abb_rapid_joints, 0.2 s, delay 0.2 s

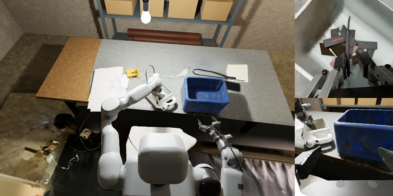R joints -101 63 72 133 42 -32 -25, 416 -327 199, 92 27 -30, 26 -96 -4, 100. L joints -25 -80 66 -57 -139 40 -54, 707 -2 73, 37 -6 -93, -13 -99 1, 21. Camera -115 38 1240, 55 2 -84, 3 -100 -1
T_ROB_R: MoveAbsJ [-101.3,62.7,71.7,132.9,41.7,-31.6,-25.4], vmax, fine, tool0;
T_ROB_R: g_MoveTo 100.4;
T_ROB_L: MoveAbsJ [-24.9,-79.7,65.7,-56.7,-139.1,40.4,-54.0], vmax, fine, tool0;
T_ROB_L: g_MoveTo 20.6;

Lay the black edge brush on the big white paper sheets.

T_ROB_L: MoveAbsJ [-24.1,-81.8,69.7,-52.4,-138.0,39.4,-49.2], vmax, fine, tool0;
T_ROB_L: g_MoveTo 20.5;
